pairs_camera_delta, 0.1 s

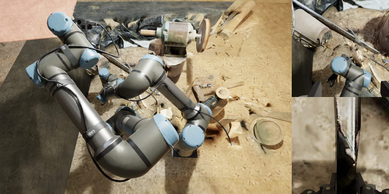R -309 -30 1357, -1 47 89, 68 65 -34, 31. L -277 -234 809, 4 1 100, 100 5 -4, 87. Camera 1206, 1 -47 -88

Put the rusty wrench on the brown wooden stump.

R: position x=+0 y=-3 z=-7 rotation rx=+0.0 ry=-0.1 rz=+0.0 grip=-31 | L: grip=+1
